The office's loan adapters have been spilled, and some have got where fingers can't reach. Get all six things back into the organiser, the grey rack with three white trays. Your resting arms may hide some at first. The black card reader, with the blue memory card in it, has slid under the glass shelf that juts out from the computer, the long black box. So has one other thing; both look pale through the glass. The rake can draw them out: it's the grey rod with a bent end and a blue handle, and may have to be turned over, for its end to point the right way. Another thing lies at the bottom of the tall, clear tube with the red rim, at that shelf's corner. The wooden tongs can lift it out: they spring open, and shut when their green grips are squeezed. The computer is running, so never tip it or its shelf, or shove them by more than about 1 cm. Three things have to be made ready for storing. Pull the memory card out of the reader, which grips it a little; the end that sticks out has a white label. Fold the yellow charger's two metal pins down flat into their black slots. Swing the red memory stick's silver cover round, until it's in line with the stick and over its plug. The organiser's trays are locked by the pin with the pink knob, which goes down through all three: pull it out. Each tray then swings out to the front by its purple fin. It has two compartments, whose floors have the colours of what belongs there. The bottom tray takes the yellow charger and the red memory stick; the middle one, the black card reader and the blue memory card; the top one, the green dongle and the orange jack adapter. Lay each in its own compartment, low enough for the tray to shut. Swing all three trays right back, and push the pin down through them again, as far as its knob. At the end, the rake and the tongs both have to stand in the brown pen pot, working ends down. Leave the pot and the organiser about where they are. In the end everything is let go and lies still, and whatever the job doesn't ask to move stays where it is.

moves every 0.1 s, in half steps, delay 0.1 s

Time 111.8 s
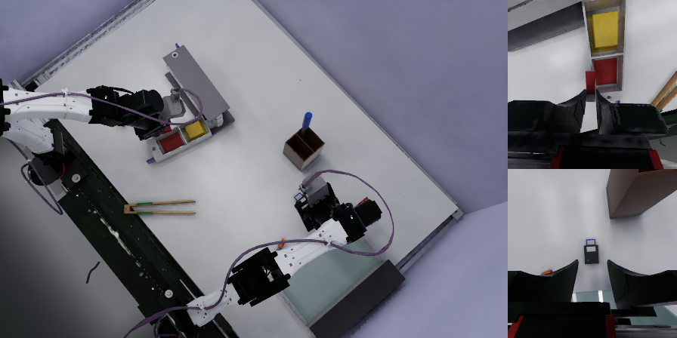C576 R535825303458570558581500558058 L429824355543589514536497407018

L533478490509482492490
L530476496509482492490
L530476499509482492490
L531474501509484492490
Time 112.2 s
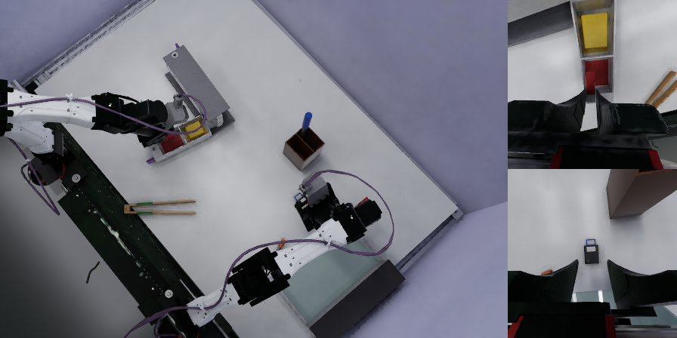C576 R535825303458570558581500558058 L431824351543589515540497408018

L528476500509486492490
L527476498509486492490
L523478503510488494490
L523476507510488494490
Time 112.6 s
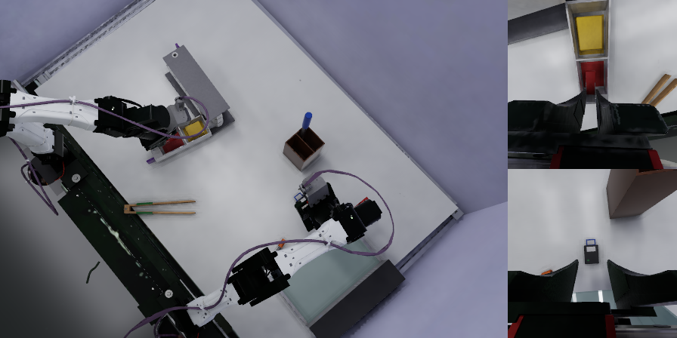C576 R535825303458570558581500558058 L433824349542589516542496409018

L520476511510490494490
L517474513512490493490
L517474513511490491490
L517474513509490492490
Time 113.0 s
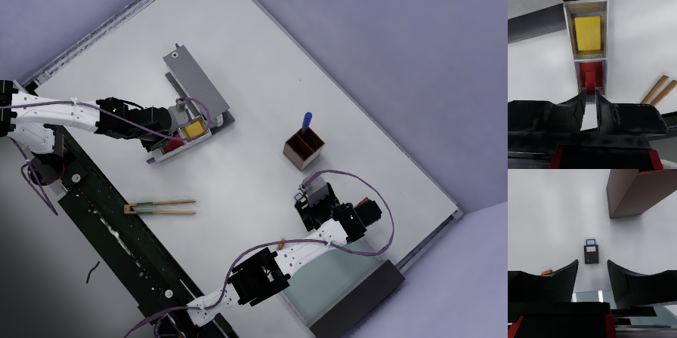C576 R535825303458570558581500558058 L433824348542589517543497410018

L517474513509490492490
L517474513509492492490
L517474513510492494490
L517476513510492494490
L517474513509492492490
L517474513509492492490
L517474513509492492490
L517476513509492492490
L517476513509492492490
L517476513509492492490
L517474513509492492490
L517474513509492492490
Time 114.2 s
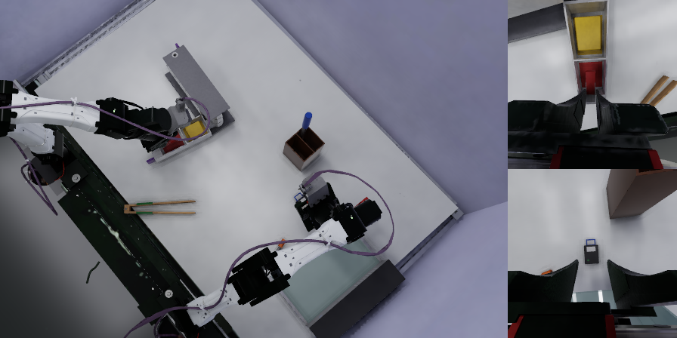C576 R535825303458570558581500558058 L433824348542589517543497410018

L517476513509492492490
L515478510510494494490
L515480510509494495490
L515480510508494493490
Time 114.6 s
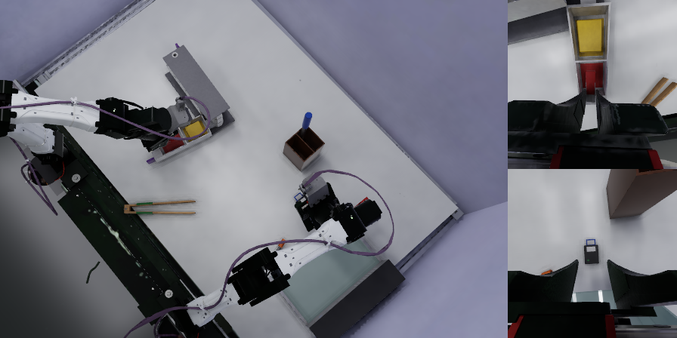C576 R535825303458570558581500558058 L434824348542589518544498410018

L513480511508494493490
L512482509509494495490
L512482509507494496490
L512482509506494494490
L514482508506492494490
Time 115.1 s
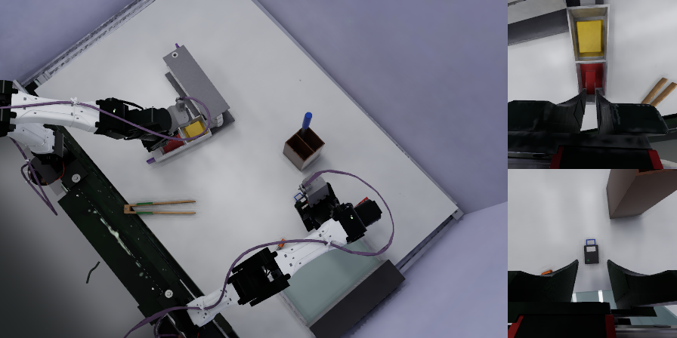C576 R535825303458570558581500558058 L434823348543588519544498410018

L515482505506490494490
L515482505507492496490
L515482505507492496490
L514484508507494496490
L511484510507494496490
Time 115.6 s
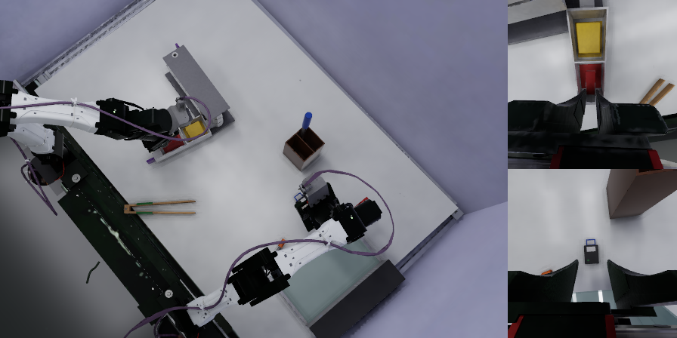C576 R535825303458570558581500558058 L434823348543588519545497411018

L510500508507494496490
L508512509507494496490
L508516509507494496490
L505522509508494498490
L505524509508494498490
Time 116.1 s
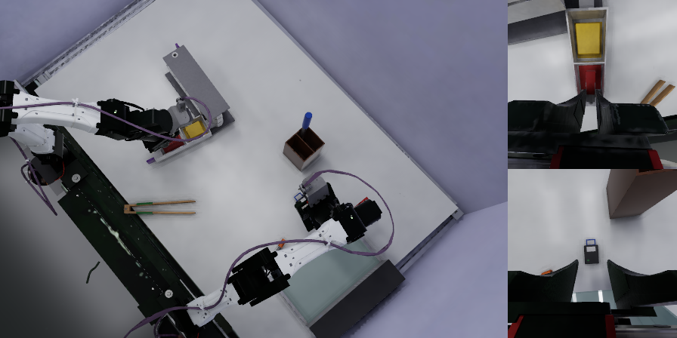C576 R535825303458570558581500558058 L435824348543588519545497411018

L506522510507494496490
L505526509507494496490
L502528508506494499490
L504520507506494499490
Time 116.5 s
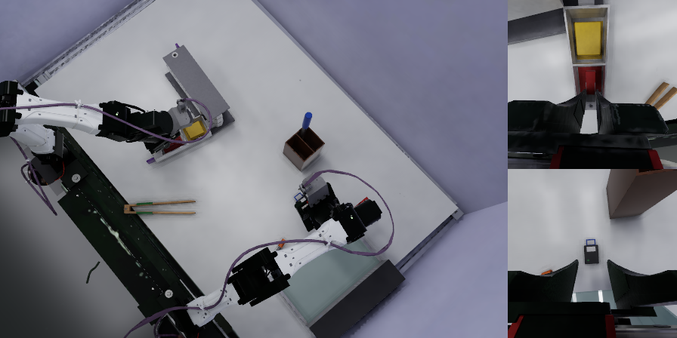C576 R535825303458570558581500558058 L435827348544588520545497411018

L504516507506494499490
L505516509506494499490
L505512509506494499490
L504508507506496499490
